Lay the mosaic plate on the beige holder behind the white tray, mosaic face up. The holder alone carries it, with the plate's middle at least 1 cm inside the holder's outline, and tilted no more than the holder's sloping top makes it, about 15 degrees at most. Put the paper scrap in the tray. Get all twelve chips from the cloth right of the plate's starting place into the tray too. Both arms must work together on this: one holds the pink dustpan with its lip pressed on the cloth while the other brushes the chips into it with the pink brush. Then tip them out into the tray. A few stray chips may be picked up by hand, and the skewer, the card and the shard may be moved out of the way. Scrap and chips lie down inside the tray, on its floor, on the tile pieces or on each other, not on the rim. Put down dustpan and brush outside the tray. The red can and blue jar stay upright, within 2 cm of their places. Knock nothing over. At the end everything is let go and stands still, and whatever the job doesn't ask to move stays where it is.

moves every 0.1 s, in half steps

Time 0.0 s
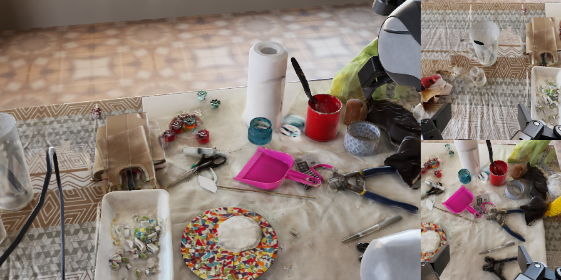C539 R577631445494588546598497518088e587582295 L400630414490588546598501519088e445581270

R489522504495496503460 L521516515496500499460
R477544509489492504460 L543532528494498499460
R468564514484488507460 L563546542492498498460
R472550516486490507469 L557536541495498497460
R469552522486488507480 L562538546495496495460
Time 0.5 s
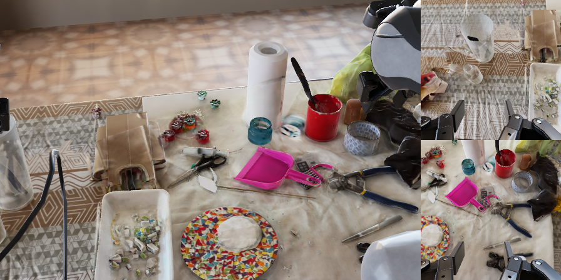C539 R574639445491591540598500521051e589578299 L406636417489590541598503519053e444578274

R466554523486486509489 L565540549495496493466
R462562525486484509500 L574544555493496492475
R471546522490488508500 L560534544495496493484
R470550524488488508500 L562534546495496493493
R468554524488488510500 L567534551495496493500
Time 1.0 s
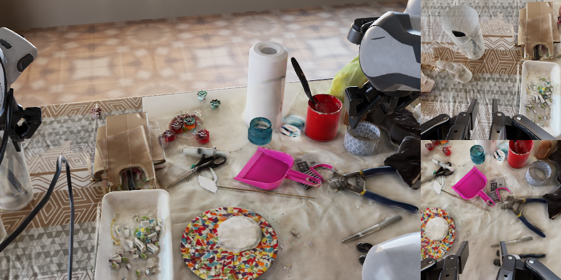C539 R569649447486594531596506526045e591571308 L416644423490592537598502520023e442571281

R463560527485486511500 L576536557493494492500
R470546524488488508500 L563526548495496495500
R470548526488488508500 L564530553493496494500
R469550530486486507500 L568532556493496492500
R465558531486484509500 L579538560493494492500
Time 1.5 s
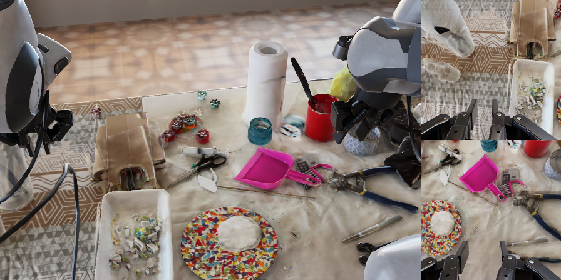C539 R563659448480596521594512532045e593564320 L425651430490594532598503522023e441564292

R473544529488488508500 L565528551495496493500
R473548531488488508500 L569532552493496492500
R471552531486488507500 L570534554493496492500
R465560531486486509500 L579540560491494492500
R473546529488490508500 L567530551495496493500
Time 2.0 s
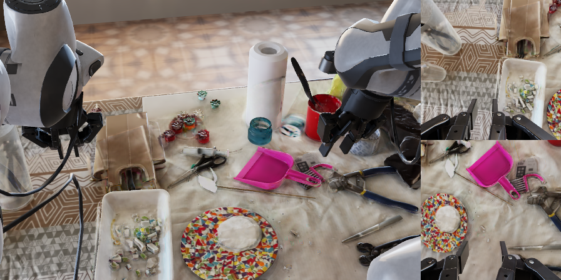C539 R558670450475596510591520537045e593559335 L436659436491596527597503523023e441559305

R473548531488490508500 L568532554493496492500
R473550531488490510500 L570536556493494492500
R469556530487488512500 L577540560493494492500
R478544528490490508500 L561530550495494495500
R478546528490490508500 L560534554495494495500
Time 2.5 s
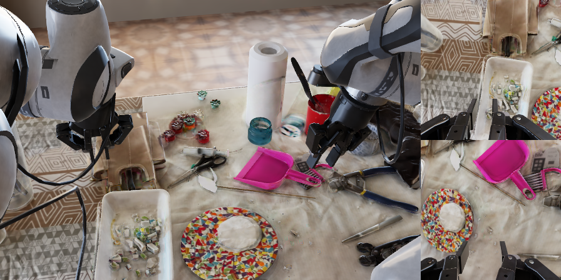C539 R553679451470595500588528539045e590556350 L447666443494597522597501524023e440556319

R476546526490490510500 L559536558495494497500
R471550522487490514500 L564542565495494497500
R479538520490492510500 L552532554495496497500
R480536516489492512500 L553536557495494497500
R477534513487492514500 L556538561495494497500
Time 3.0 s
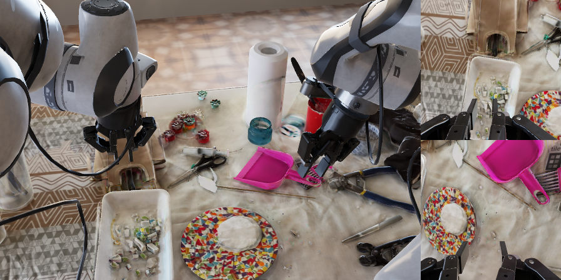C539 R549687453464593493584536540045e584555362 L457673449495598518596500526023e439555333

R471536510486492517500 L566542565494494499500
R479528510489492514500 L553532557497494497500
R480528508488494516500 L557536557497494497500
R478528506488494518500 L559540560495492497500
R474530505485494521500 L566544563495492497500
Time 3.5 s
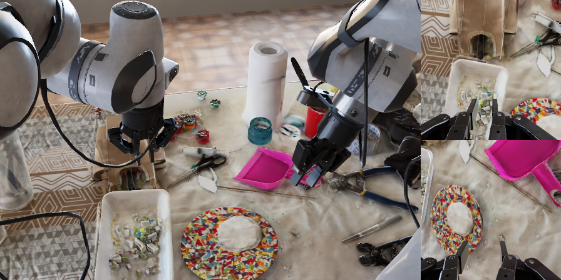C539 R545693452456588484579547539045e579556372 L466681457495599514596501529023e437557349

R480522508490494516500 L554534553495494497500
R480524506490494518500 L558538553495494497500
R479524504489496520500 L562540554493492496500
R475524501487496524500 L571544558492492498500
R485518505490496518500 L558534545494494499500
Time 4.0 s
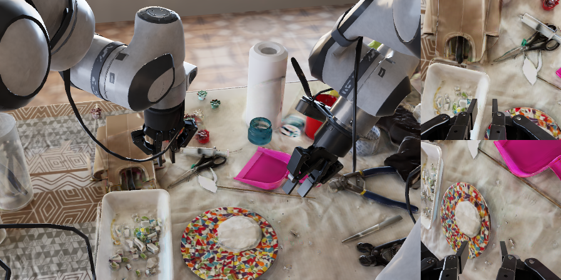C539 R542698450447582477573558537045e574559381 L476688464498599511595499532023e435563364

R487520505490496518500 L557538547492492500500
R485520503489498522500 L556540551492492500500
R480522500488498526500 L563544559492490500500
R487518503491498521500 L549534549494492501500
R487520505491498521500 L553540550493492503500
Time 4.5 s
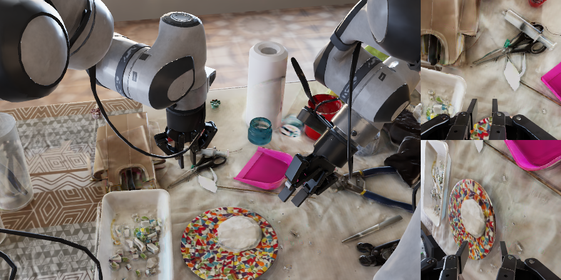C539 R539702448440574471566567533045e571562388 L486695470500600507594498535023e436569375

R481518504489498522500 L554542553493492503500
R477518501488498526500 L560542556493492503500
R481516504491498521500 L551534550493492503500
R483518504494498519500 L543532546493494503500
R484514507494500517500 L536528543495494503500
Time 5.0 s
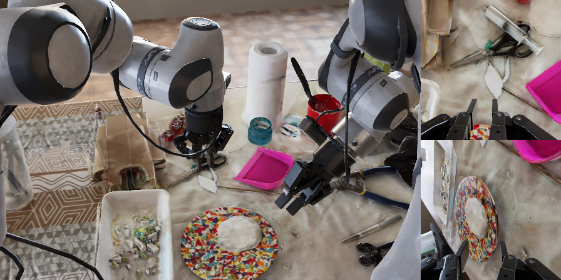C539 R537706446432565465558576528045e568567397 L496703477501600503593498538023e440579386

R482510506494500517500 L532524540497494503500
R486506507494500517500 L529520537497494503500
R488504508497500516500 L524516532497494505500
R488502510497500514500 L521512527497496505500
R488502510499500512500 L517510524499496506500
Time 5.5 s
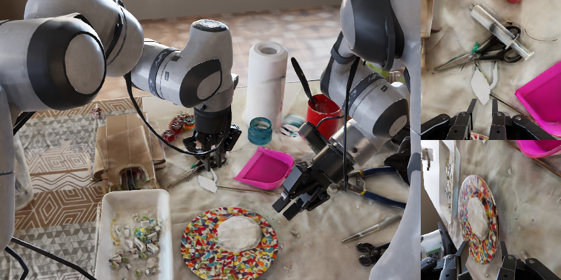C539 R535708445429559463554581525045e567571402 L500707481502600500592498540023e442585392

R488500510499500512500 L515508524499496504500
R488500508499500512500 L514508521499496504500
R490500508497500512500 L512508521499496506500
R492498509500500510500 L508504518499496506500
R492496510500500508500 L507502514501498506500
